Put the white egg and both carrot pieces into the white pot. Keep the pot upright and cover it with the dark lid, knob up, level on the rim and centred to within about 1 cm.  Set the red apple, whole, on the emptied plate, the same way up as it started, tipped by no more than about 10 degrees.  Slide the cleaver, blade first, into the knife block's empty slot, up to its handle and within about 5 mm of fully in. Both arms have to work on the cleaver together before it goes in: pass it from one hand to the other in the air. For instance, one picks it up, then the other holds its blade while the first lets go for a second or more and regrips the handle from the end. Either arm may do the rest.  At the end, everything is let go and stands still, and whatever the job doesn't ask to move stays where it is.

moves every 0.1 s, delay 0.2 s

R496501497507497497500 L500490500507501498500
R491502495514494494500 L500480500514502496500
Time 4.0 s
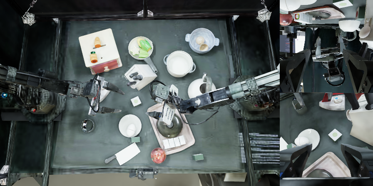C576 R506706289427567508471480406063 L480700293595526485515503599062

R486500491517492493500 L500471500520503495500
R483498489516491492500 L501466501521503494500
R483498490514491490500 L501465503522503495500
R483498490513491489500 L501466505522503496500
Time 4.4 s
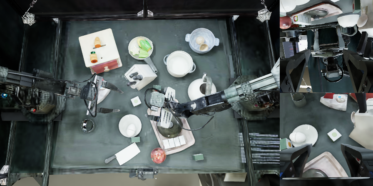C576 R504709288431571514479499402063 L479696293595527486518486597062

R482496490511491489500 L499469506522502497500
R482497488510489488500 L498470507522502498500
R483497488508488487494 L497473509521502500495
R483497488506488487494 L496475511521501501495
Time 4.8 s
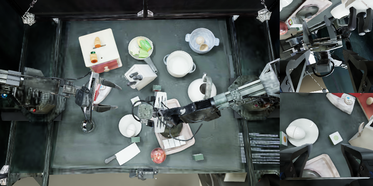C576 R500711285441578520494520402063 L478687295595528490521460589062

R483496487503487487495 L494477514522501503500
R482495488502486487500 L493479515522501504500
R482495490499485488500 L492482517521502506500
R483495493497485489500 L491485518520502507500
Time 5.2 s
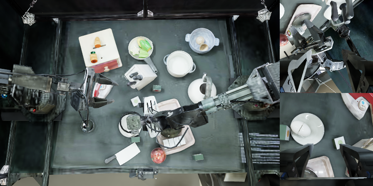C576 R496712281453586519517530406057 L475681299594535495526439575058

R483493494495485490500 L489489520517501509500
R483493494494484491500 L488492524516499510500
R483492493493483493500 L487494526515499512495
R483492493492483494500 L486497527515500513495
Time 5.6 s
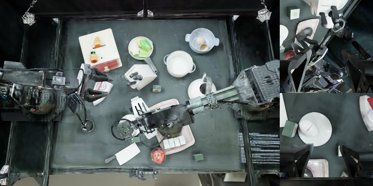C576 R492714278465593510542524412057 L471678304589546501537426556058

R484492494491483496500 L485499529514500515500
R484491494491482497500 L484501530513499516500
R484490494490482499500 L484503529511499517500
R484490494489482499500 L483504529509500518500
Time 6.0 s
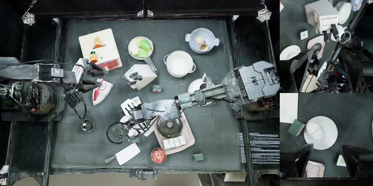C576 R489715275475597496564513424057 L465680313579561509553425540054

R484489494488482501495 L484506529507500520500
R485490495488482502495 L483506529505500521500
R485489495488482504500 L484506528503501521500
R485489494488482504500 L484505528502502521500
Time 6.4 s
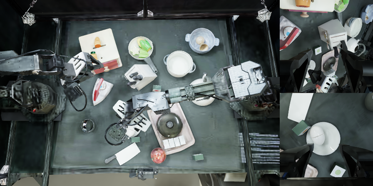C576 R485716273483596480581502442054 L458683322562577515571436531054

R485488494487482506500 L483506528499502521495
R485487495487483507500 L484506527497502520495
R488486498491490506500 L484506527494502520500
R491485499495496504500 L485505525493502519500
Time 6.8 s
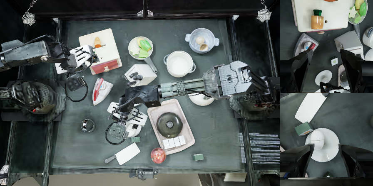C576 R483718271489593464593497463053 L451687330540590514587457526051

R493485499497500503500 L490501518495501512500
R494485499498500503500 L492500515495501509500
R495486500498500503500 L493500514494502508500
R494486500498500504500 L492500514494502509500
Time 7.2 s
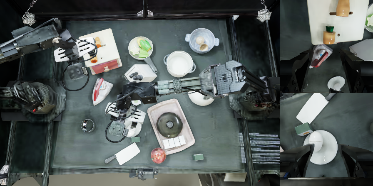C576 R481718271490591459595496469053 L446690337521598506594478526050

R495488501498500503500 L493499513495501507500
R496489501 L495499510495501505500
R497491502 L496498510495501504500
R499493501 L496498510496501503500
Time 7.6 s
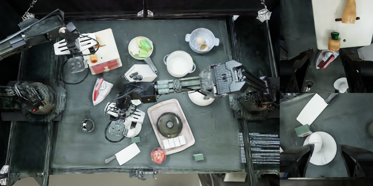C576 R480716270489590457595497469053 L443691340511599498597490524050

R499495500 L496498509496501503500
R500495499 L496498509496501504500
R500496499 L498497507497500502500
L499496505
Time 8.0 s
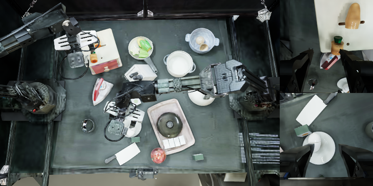C576 R480715271488589457595498469053 L441692343505600492597497523050

L500495504
L500495503
L500495504
L500495504
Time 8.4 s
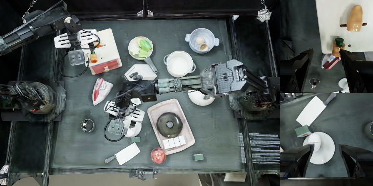C576 R480714271488589457595498469053 L441693343503599490597499523050

L500496502
L501497501
hold
hold
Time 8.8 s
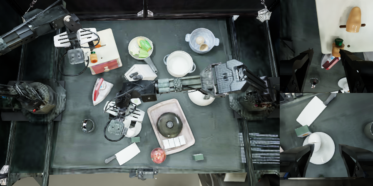C576 R480714271488589457595498469053 L441692344504599490597498523050

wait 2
R501487500504500499500
R502474500507500498500
R512474493510500497500
R522481484512499497500
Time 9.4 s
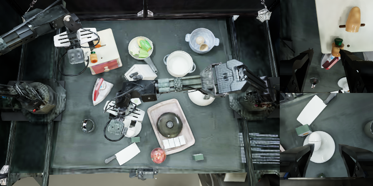C576 R480712272489590459595498468053 L441691344504599490597498523050

R520506483512499497500
R516528486510499496500
R510538494509500496500
R507538499508500496500
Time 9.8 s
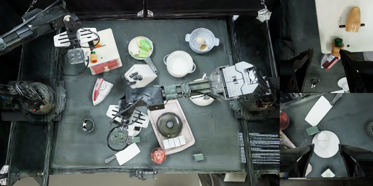C576 R486707268491595470595499469053 L441691344504599490597498523050

R505537500507500496500
R505536499505500496500
R505533498504500496500
R504529498504500496500
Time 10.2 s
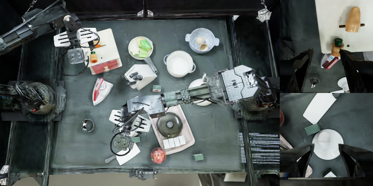C576 R487715267491597478595501469053 L441691344504599490597498523050

R504525498503500496500
R504523498502500496500
R504522499502500497500
R503523499502500497500
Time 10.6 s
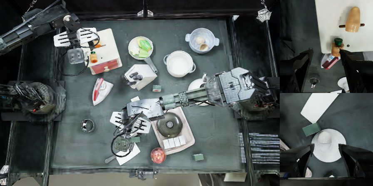C576 R487719267493598481595501468053 L441691344504599490597498523050

R503524499502500497500
R504523499501500497500
R504520498501500497500
R505518498501500497500
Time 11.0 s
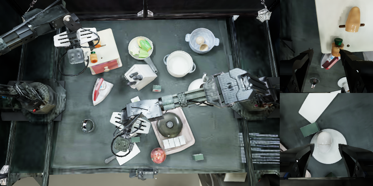C576 R487722267493598481595501468053 L441691344504599490597498523050

R505517498501500497495
R505516498501500497495
R505515498501500497495
R505515498501500497495
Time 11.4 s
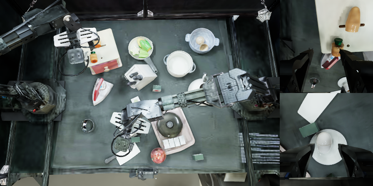C576 R487722267492598481595501468050 L441691344504599490597498523050

R504512499501500498495
R503508499501500498495
R501504500501500499495
R500502501500500499495
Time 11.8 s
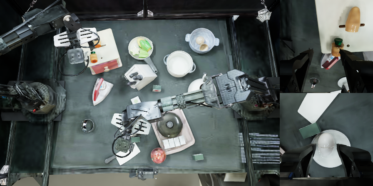C576 R488726267495598482595499468044 L441691344504599490597498523050

R499499500500499500495
R499499500500499500495
R498498500500500501495
R498497500500500501495
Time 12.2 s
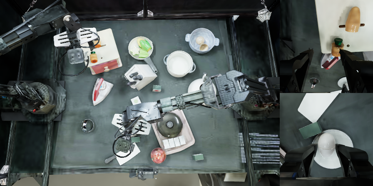C576 R489727267496598483595498468037 L441691344504599490597498523050

R498497500500500501495
R498497500500500501495
R499498500500500501508
hold
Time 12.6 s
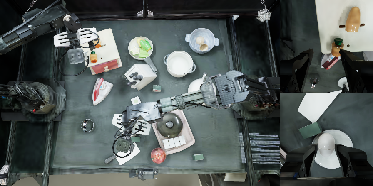C576 R488727267496598483595498468036 L441691344504599490597498523050

hold
hold
hold
R500481500
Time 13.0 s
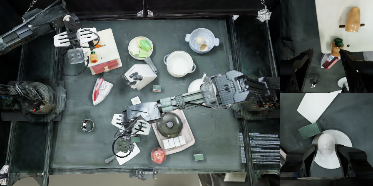C576 R488727267495598482595499468036 L441691344504599490597498523050

R501464500501501501500
R499443500502502503500
R498430500502502505500
R502427506503503506500
R507429511503503506500
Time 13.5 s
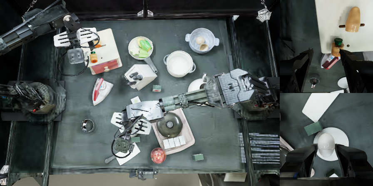C576 R489716267495599484594499467036 L441691344504599490597498523050

R515438524503504506500
R521445535504504506500
R525465542504504505500
R526482544503504503500
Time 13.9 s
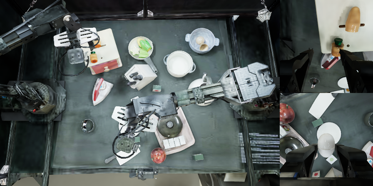C576 R492694271488599488593507465036 L441691344504599490597498523050

R525492542503504502500
R517497528502503501500
R517501528502502502500
R520504531501502501500
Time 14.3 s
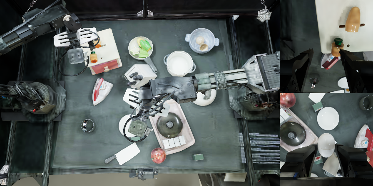C576 R500686284483598492592512462036 L441691344504599490597498523050

R523504538502503502500
R517504530501503501500
R518505528501502501500
R521507531501502501500
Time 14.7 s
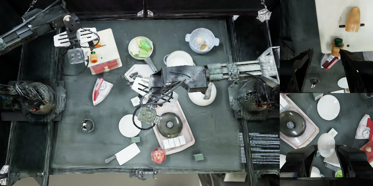C576 R506686293480598494591516460036 L441691344504599490597498523050

R524507537502503501500
R517506529501503500500
R518507528501503500500
R521509530501502500500
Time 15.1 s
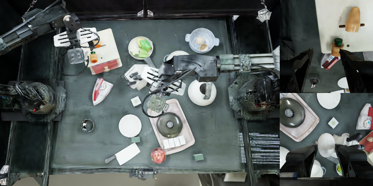C576 R512686303478597496590519460036 L441691344504599490597498523050

R525508536501503501500
R519508528501503500500
R518508527501503500500
R521510528501502500500
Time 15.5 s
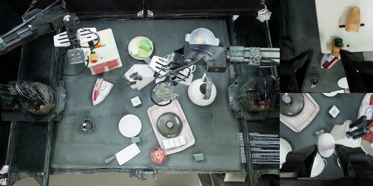C576 R519687313475597498588522459036 L441691344504599490597498523050

R525511535501503500500
R519509528500503499500
R518514526500503500500
R520518527501503500500
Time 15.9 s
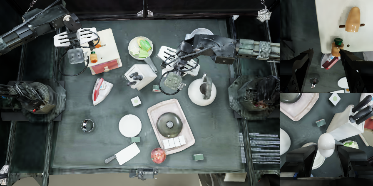C576 R525688322473596500587524458036 L441691344504599490597498523050

R524521533501504501500
R518517525500503500500
R516523521500503500500
R517531520501503500500
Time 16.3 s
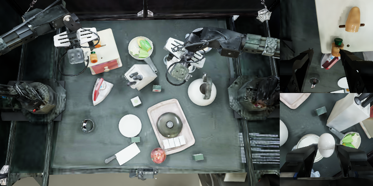C576 R531691331471596503586528457036 L441691344504599490597498523050

R519537525501504500500
R515527519500504500500
R512532514500503500500
R510541510500503500500
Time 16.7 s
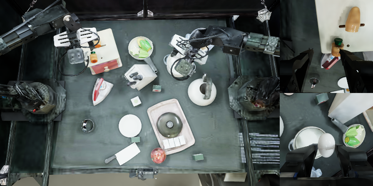C576 R535698339468595506584531456036 L441691344504599490597498523050

R510547511500503500500
R510538509499503498500
R508536505499503498500
R507536502499503498500
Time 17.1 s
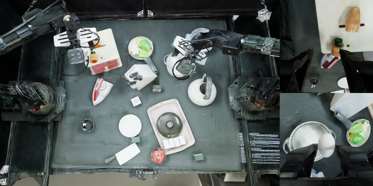C576 R537707342465593509582535455036 L441691344504599490597498523050

R507536502499502498500
R507532501499502498500
R507529500499502497500
R507523500498502497500
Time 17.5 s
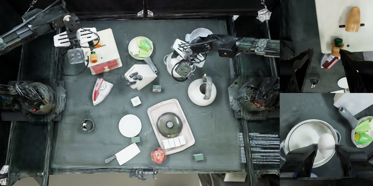C576 R537715343463592511581537454036 L441691344504599490597498523050

R507522499498501497500
R507521499498501497500
R507522499498501497500
R507522499498501496500
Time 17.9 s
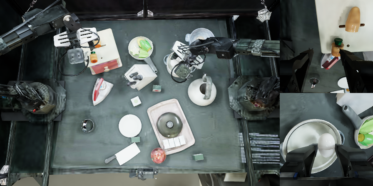C576 R537719344463592511580538454036 L441691344504599490597498523050

R507522499498501496500
R507520498498501496500
R508516498498501497500
R508514498498501497500
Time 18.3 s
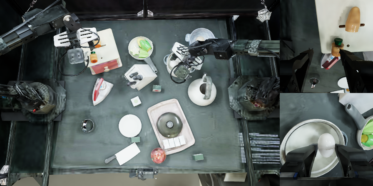C576 R537722344463592512580538454036 L441691344504599490597498523050

R508513498498501497500
R507513498498501497500
R507512498498501496500
R505509499498500497500
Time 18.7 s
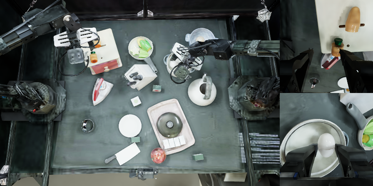C576 R537723344463592512580538453036 L441691344504599490597498523050

R504506499
R502503500
R502502501
hold
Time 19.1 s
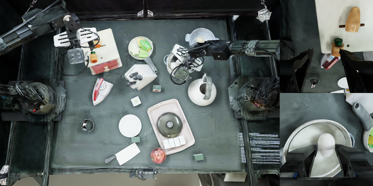C576 R538725343465593510581535453036 L441691344504599490597498523050

hold
hold
hold
R500500500500500500514
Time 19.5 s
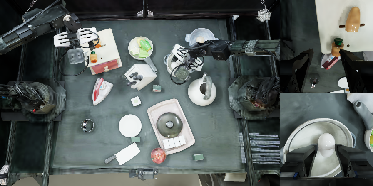C576 R539726343466593510581535453036 L441691344504599490597498523050

R500500500500500500509
hold
hold
hold
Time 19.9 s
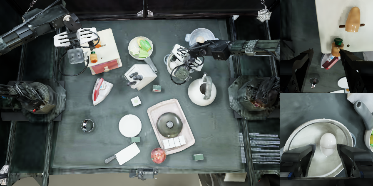C576 R539726343466593510581535453045 L441691344504599490597498523050

hold
R500484500499501501500
R500467499499502501500
R497446494496507503500
R493433488493511505500
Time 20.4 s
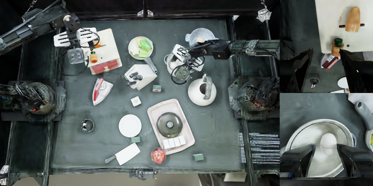C576 R540724343467594509581533452045 L441691344504599490597498523050

R492444477492512506504
R490459469492511505500
R489469463493509505500
R490477473496505504500
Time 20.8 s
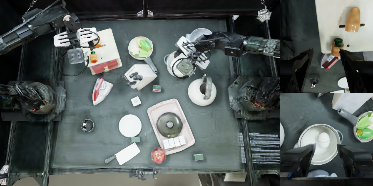C576 R540707338465594505572530437047 L441691344504599490597498523050

R491485472496505504500
R491490466495507505500
R490493458495507505500
R493496466496504503500
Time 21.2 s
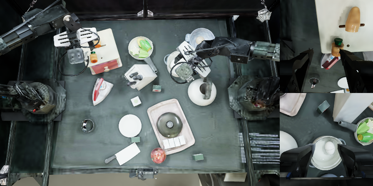C576 R538702327463593501564527428048 L441691344504599490597498523050

R494499467497504503505
R495501464496505503505
R493502457495505504500
R495502466497503503500
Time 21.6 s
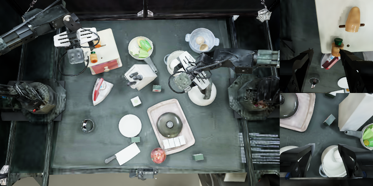C576 R537701315460592499557524421051 L441691344504599490597498523050

R495502467497504503500
R495502465496505503500
R494503457495505503500
R494502466497503503500
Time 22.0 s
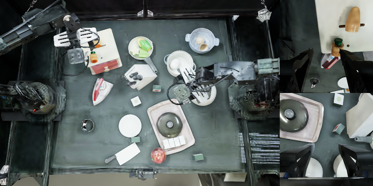C576 R535703303458591497550520416052 L441691344504599490597498523050

R495504466497503503500
R494505464496505503500
R494506457495505503500
R495504466497502502500
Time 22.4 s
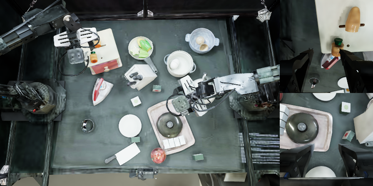C576 R534704291455589495543517411052 L441691344504599490597498523050

R495504466497502502506
R493503463496504503506
R491502455495504504500
R491499463496502504500
